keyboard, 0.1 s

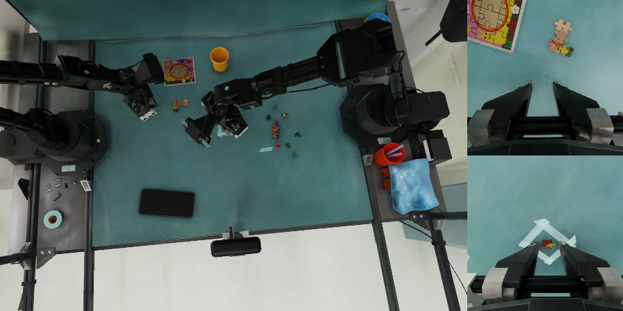R -32 847 290, 0 100 1, -70 0 71, 28. L -261 821 358, 28 95 13, 43 0 -90, 29. Camera 861, -1 98 21, 100 1 0

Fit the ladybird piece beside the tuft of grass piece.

R> a1 r5 j1 x1
